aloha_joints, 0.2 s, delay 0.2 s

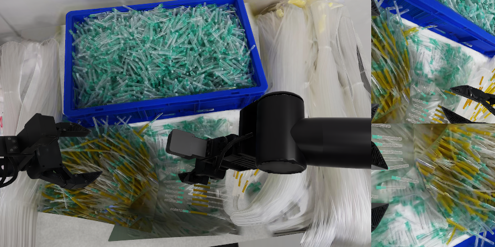R joints 84 -146 -72 -123 -83 47 -3, 304 39 89, 1 44 -90, 100 -3 0, 44. L joints 64 62 56 -147 43 42 -39, 292 255 157, 32 -56 -77, -87 -50 0, 103. Camera 157 17 803, 35 5 -93, 14 -99 0
[1.112, 1.084, 0.974, -2.558, 0.748, 0.725, -0.684, 1.00, 1.474, -2.555, -1.249, -2.150, -1.444, 0.825, -0.052, 0.43]

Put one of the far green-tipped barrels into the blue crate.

[1.112, 1.084, 0.974, -2.558, 0.748, 0.725, -0.684, 1.00, 1.515, -2.614, -1.237, -2.093, -1.415, 0.805, -0.061, 0.15]
